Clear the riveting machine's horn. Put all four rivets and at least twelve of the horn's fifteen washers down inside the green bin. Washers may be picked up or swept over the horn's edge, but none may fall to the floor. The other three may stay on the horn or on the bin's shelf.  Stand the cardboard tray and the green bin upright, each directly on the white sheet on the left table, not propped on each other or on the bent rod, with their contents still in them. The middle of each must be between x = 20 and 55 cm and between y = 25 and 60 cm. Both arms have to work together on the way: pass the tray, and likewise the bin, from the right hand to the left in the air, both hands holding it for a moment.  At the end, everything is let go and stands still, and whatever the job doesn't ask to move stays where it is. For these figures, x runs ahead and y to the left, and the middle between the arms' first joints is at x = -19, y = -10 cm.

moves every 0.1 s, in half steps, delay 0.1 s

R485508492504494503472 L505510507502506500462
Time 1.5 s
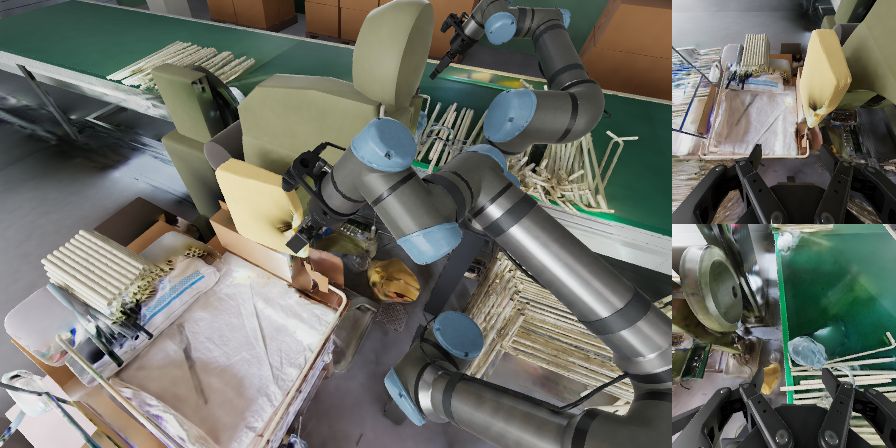C550 R591630546459587526551499586087 L478627349456586526551500586087

R470516483507488505472 L510520514504512503462
R431536463516474513473 L522546530508530503464
R407548449521464519489 L528564541509540505479
R382562436527456524500 L535580550511550506494
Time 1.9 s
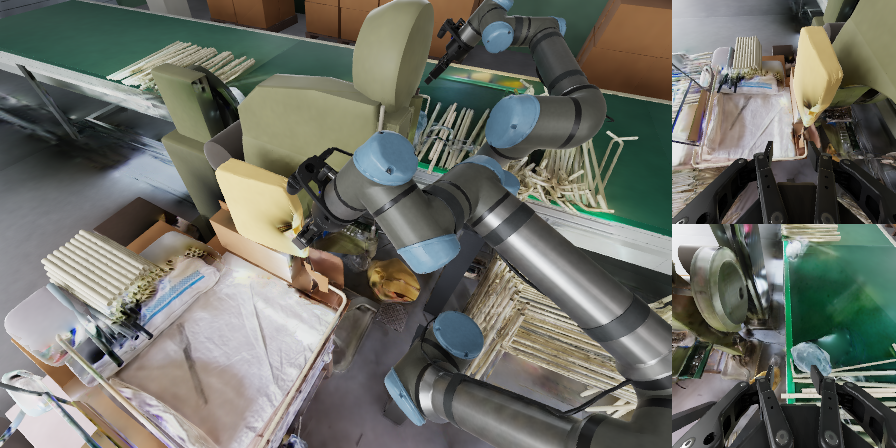C550 R581635540450582526539495592059 L481633354459584536563497578049

R382560436527456524500 L537580552513550508500
R379564433529454523500 L539582552513552508500
R379562433529454523500 L539582552513552508500
R381564431531454523500 L539582550511550506500
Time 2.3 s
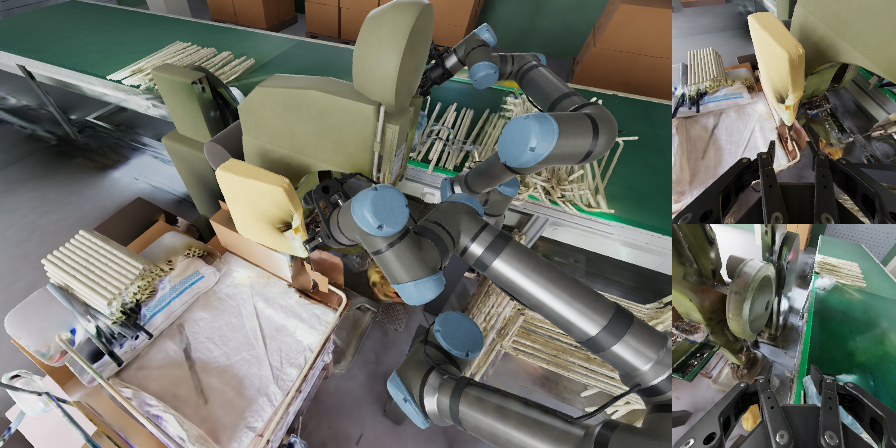C550 R560647529431569522514482597060 L487648363470578554584496553049

R383564430529454525500 L537582550511550506500
R388568426533454525500 L539582552513550506500
R390570423533454525500 L539582552513552506500
R403570420535458525500 L538582554513552506500
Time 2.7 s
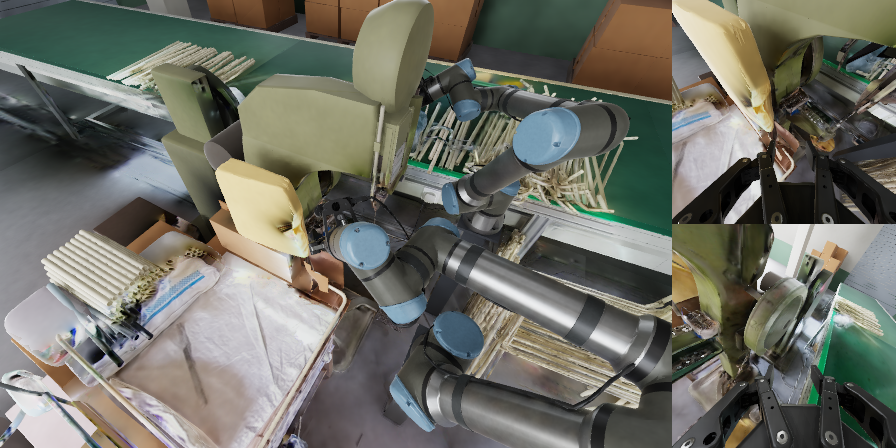C550 R539658516416553513491463592060 L494662373486573567597496524049

R415566422535460524500 L536582554511552506500
R428562426535466524500 L534576558509550505500
R436560430533468523500 L529568559507546505500
R446558431531472521500 L525556562506542503500
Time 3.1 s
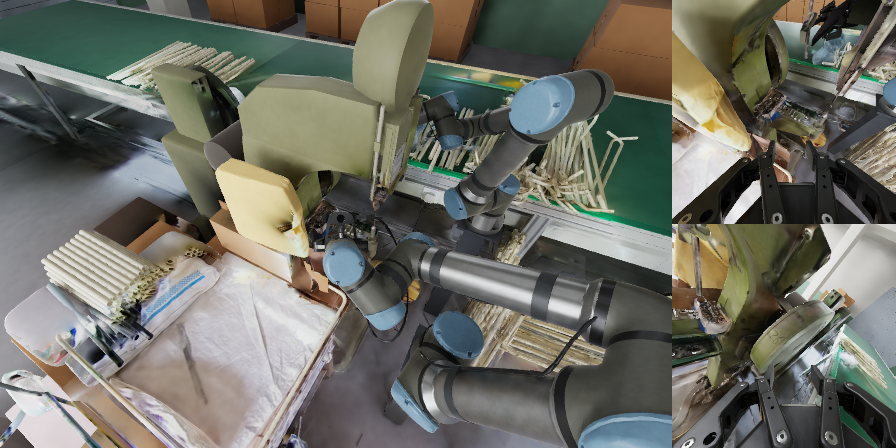C550 R525670502408538503478442578060 L500676383506568573600499492049

R452556432533472521500 L521552562504538501500
R458554431533474521500 L517542563502536500500
R464556432533474523500 L512536565500532500500
R465558426535474524500 L508524552500524500500
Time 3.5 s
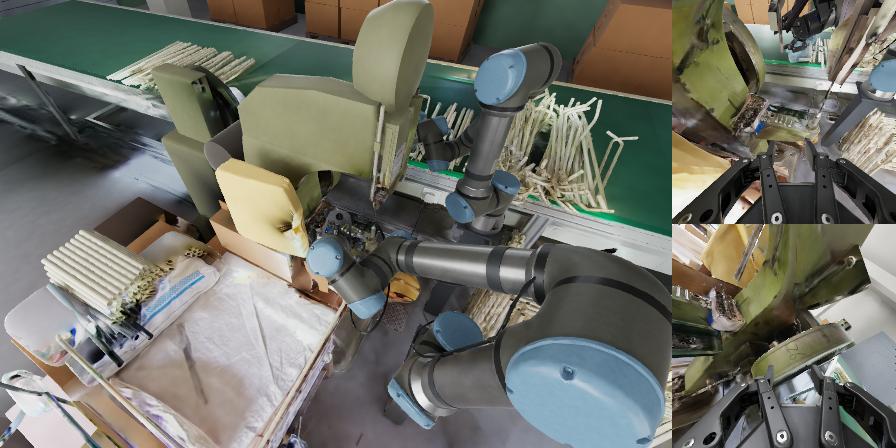C550 R517680490404526494476424560060 L504684394522567571595500470049

R465562422539472524500 L506518537500518500500
R461566413542470527500 L504508517500508500500
R458570407544470529500 L501504508
R457568398544470531500
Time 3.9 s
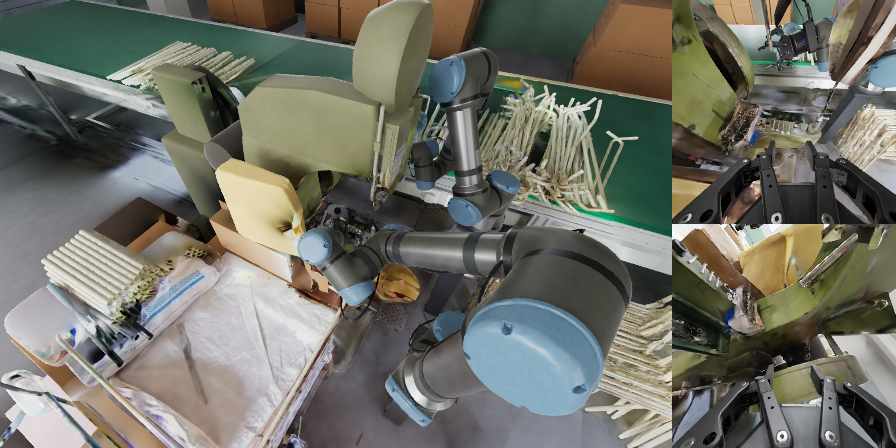C550 R510691475403513481481408534060 L505687399528567569593500463049

R457562396540470528500
R457554394537470526500
R457550394535472525500
R466538416525478520500
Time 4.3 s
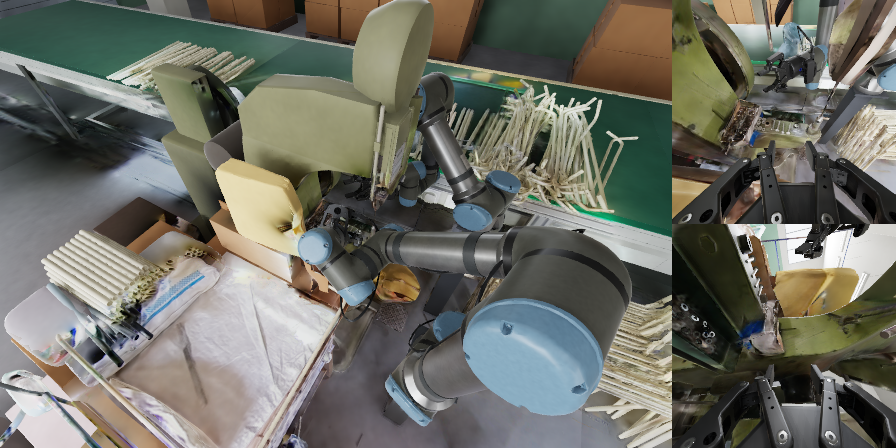C550 R502701456406503465494401508060 L505687399528567569593500463049

R476528442518484515500
R490512474507492505500
R496506487
hold
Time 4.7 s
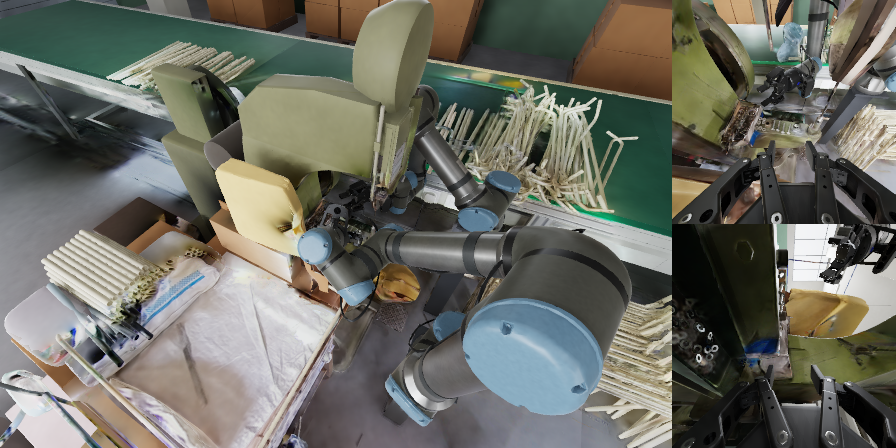C550 R499705449409500459500400500060 L505687399527567569593500463049

hold
hold
hold
R494500497500500500484 L503510509504502499460
R487502494500500500484 L506518517509504497460
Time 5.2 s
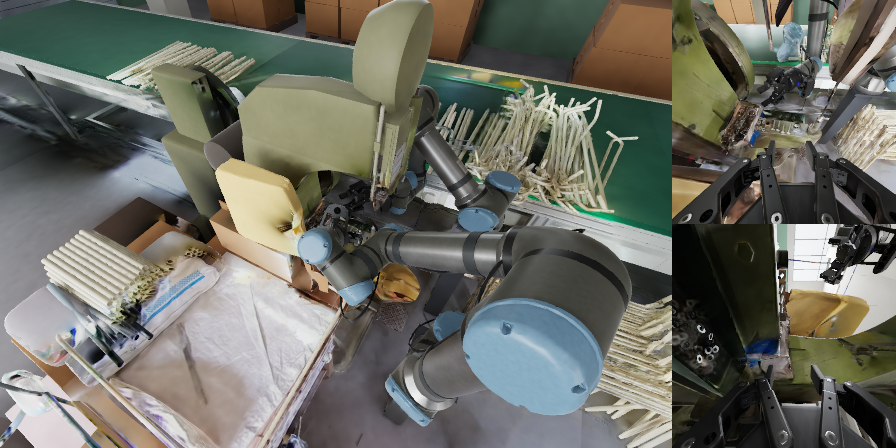C550 R499705449409500459500400500059 L504687399527567569593500463048

R472506486500500500485 L513542536517506493460
R460510482 L517556549522506489467
R461512480 L511572558522508487489
R466510483 L503570559520508491500
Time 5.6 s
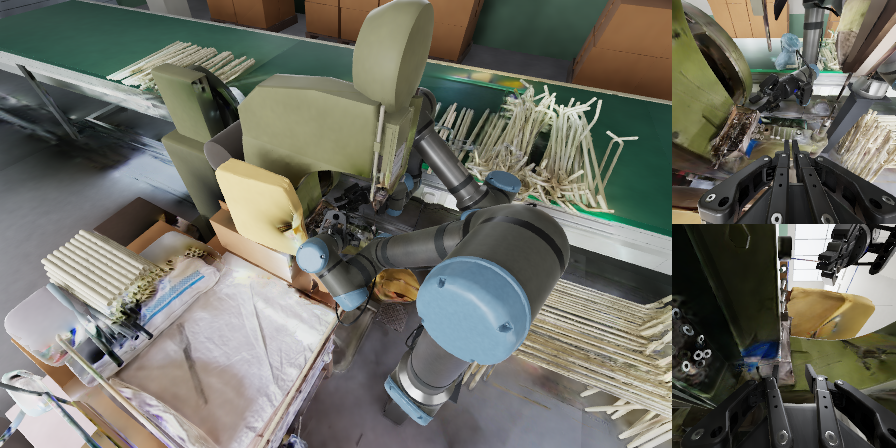C550 R493706446409500459500400500044 L506696407533556576591500460000

R472506486 L491562547511508496507
R472504488 L484552536506506499500
R479504491 L492532525
R487504494 L505520523500504498500
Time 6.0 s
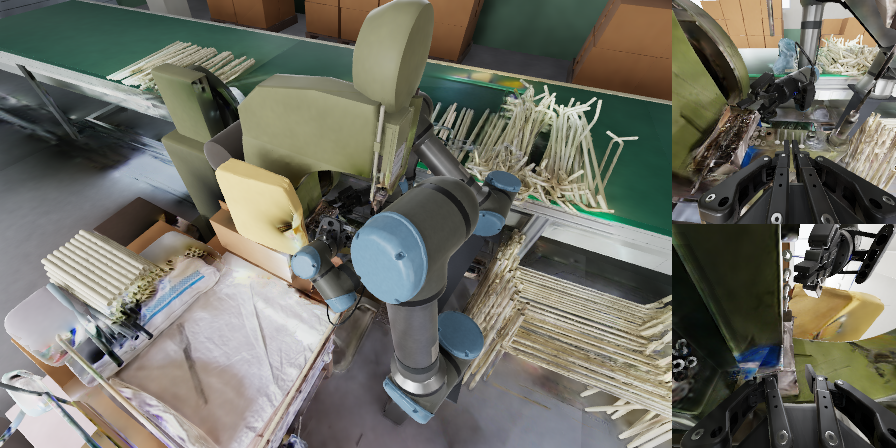C550 R488707444409500459500400500044 L504706415538552577590501456008

R494504497500498500460 L515504522500504498500
R498502500500498500460 L514502524500506500500
R500502498500498500460 L517500523500506500500
R500502500500500500472 L515500522500506500500
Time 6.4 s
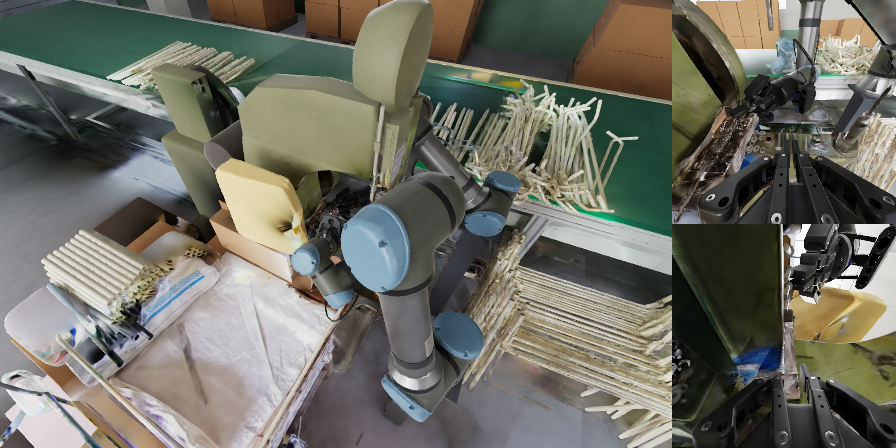C550 R488707443409500458500400500020 L507706419540551576588500453007

R500502500500500500480 L512500516
R500500500500500500480 L508500513
R500500500500500500480 L502500500
L495502491
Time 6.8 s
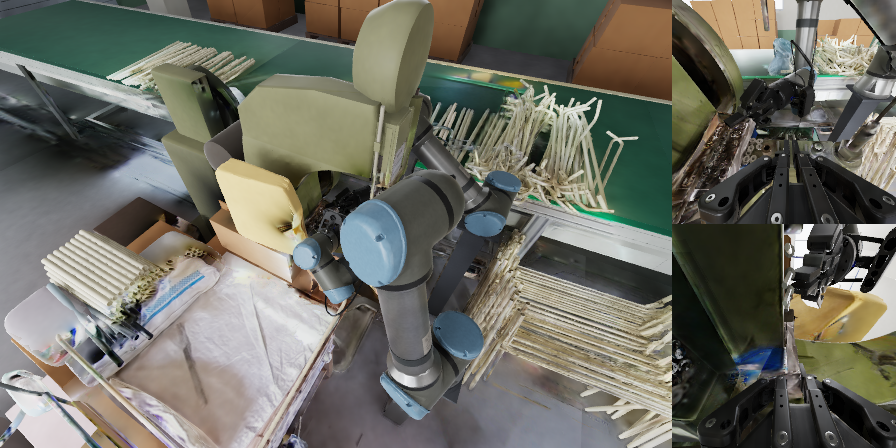C550 R488707443409500458500400500020 L508706421541551575588500452007

L487502476500496500500
L485500467
L487500468500494500500
L490500474
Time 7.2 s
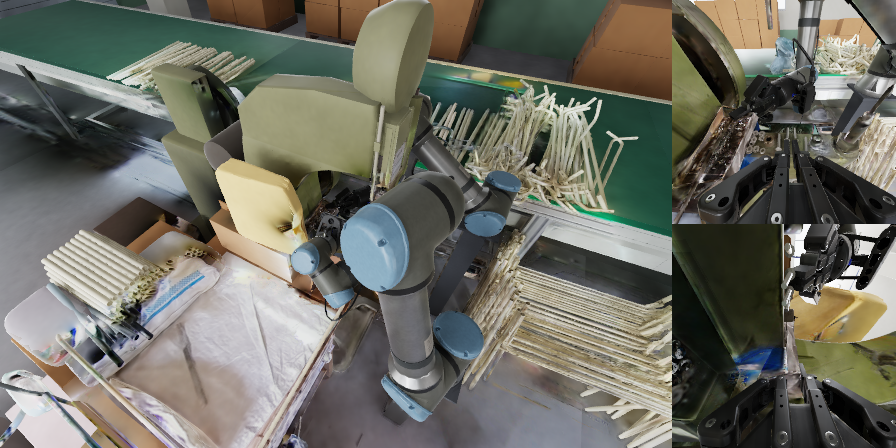C550 R488707443409500458500400500020 L505706416539551576589500454007

L498500488500496500529
L499498494500498500529
L504498503500500500528
L505500505500502500516
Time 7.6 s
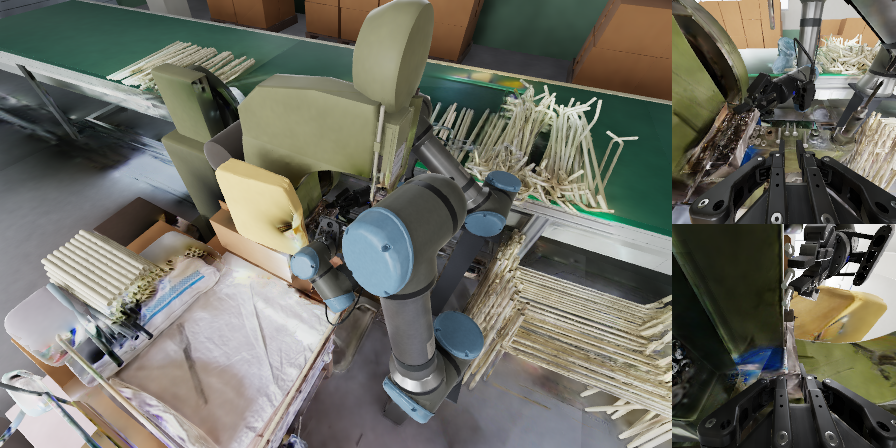C550 R488707443409500458500400500020 L505707415538552577590500455033

L508498511
L512500516500504500500
L511500520
L513500520500506500500
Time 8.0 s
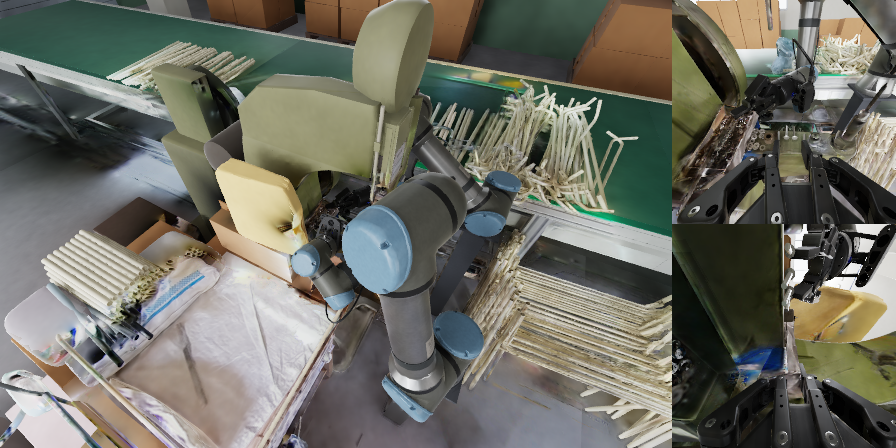C550 R488707443409500458500400500020 L506706417540552576589501454036

L513500520
L513500520500506500500
L510502514
L507502509
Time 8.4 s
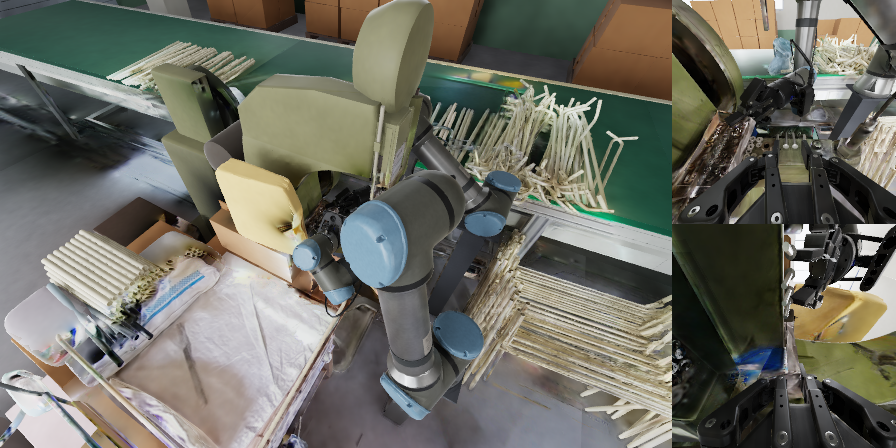C550 R488707443409500458500400500020 L508706421542552575587501451036

L505500505
L504500503
hold
hold
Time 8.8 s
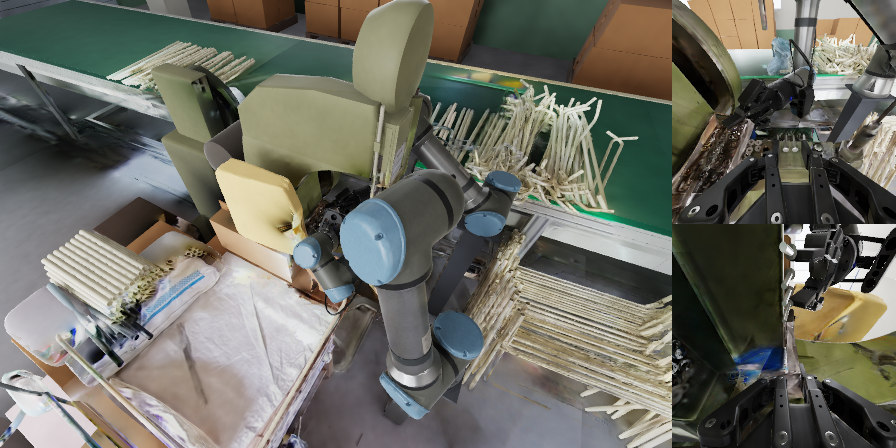C550 R488707443409500458500400500020 L508706421542552575587500451036

hold
R500494500 L499494492
R500486500 L496488485
R500468500 L491472464496498501500
R500456500 L489460450493496503500
R505448495 L490446430483486507500
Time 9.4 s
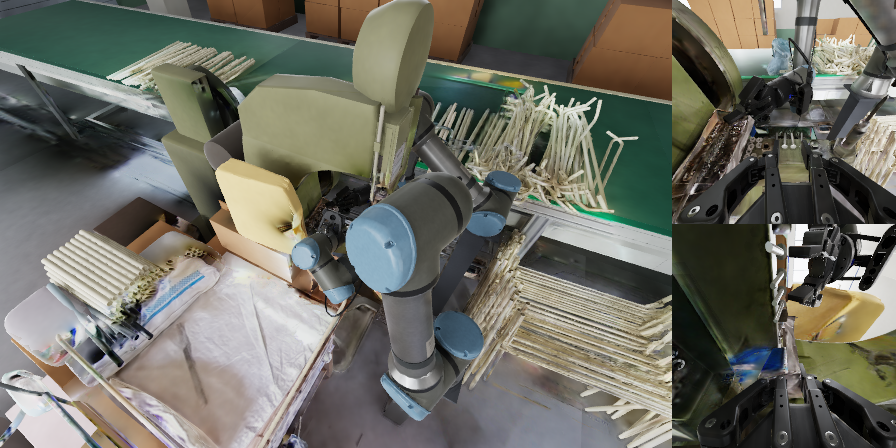C550 R488703443409500458500400500020 L507702416541553574588500452036

R512448490 L493442424474480512500
R538458465500494500490 L493436424474480512540
R559470444500488500490 L490436432480486509540
R576482425500484500490 L489450450491494503540
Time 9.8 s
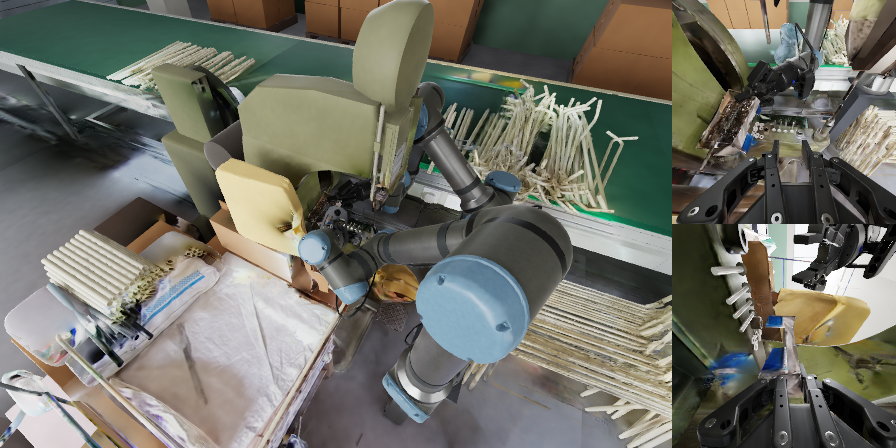C550 R493695438411500455500400500020 L506692403529566569592500462050

R576488425500486500490 L491460466498498502537
R576492425500486500490 L494482485502500500525
R576492427500486500490 L499490494502500500514
R557492444500488500490
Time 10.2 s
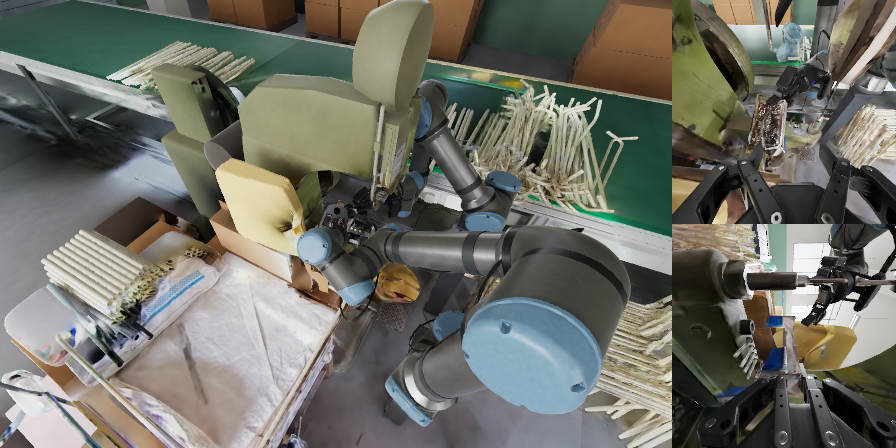C550 R507694425415500447500400500020 L504687399528567569593500463087

R540494462500492500490
R517498482
R509498491
hold
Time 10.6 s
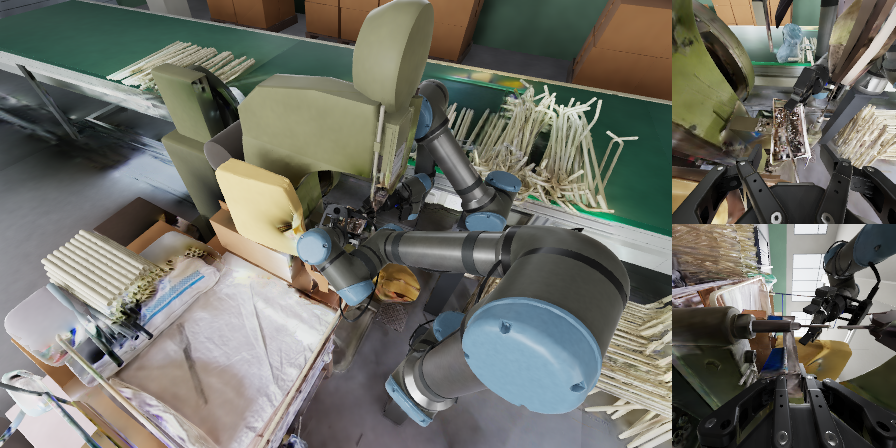C550 R512693420417500444500400500020 L504687399528567569593500463087

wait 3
L501506504
L503510509500498500500
L505520521
L508526528
L509530532
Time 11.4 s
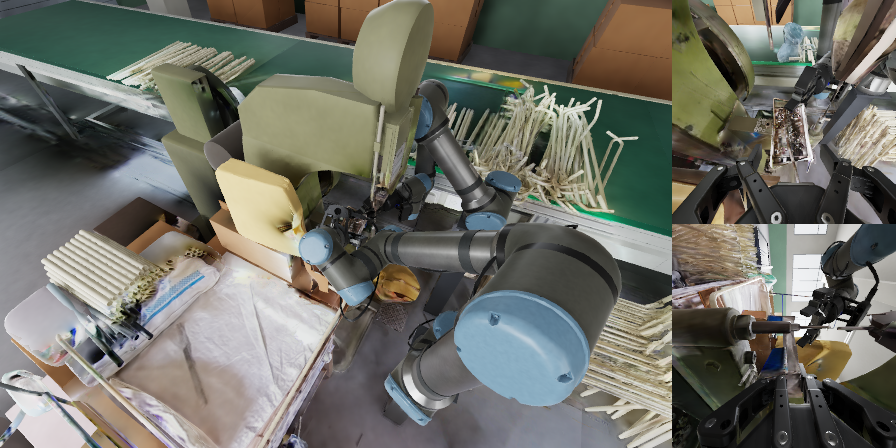C550 R512693420417500444500400500020 L505690402527567569593500463087

L512530530
L509522524
L506516517
L501506506500498500460
